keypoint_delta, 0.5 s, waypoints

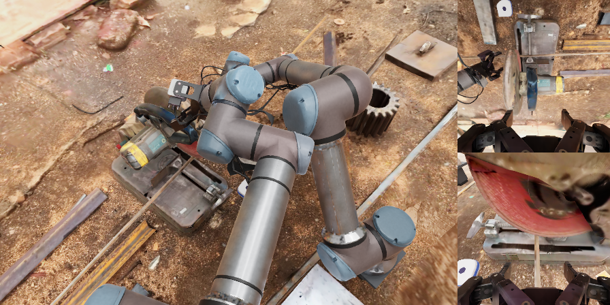R -83 1121 835, -38 79 -48, -78 0 62, 88. L -118 771 646, -50 77 40, -63 -1 -77, 83. Camera 1277, 0 83 56, 100 0 0

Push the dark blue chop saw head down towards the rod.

R506486508500500501500500499 L500490498497500497503500503
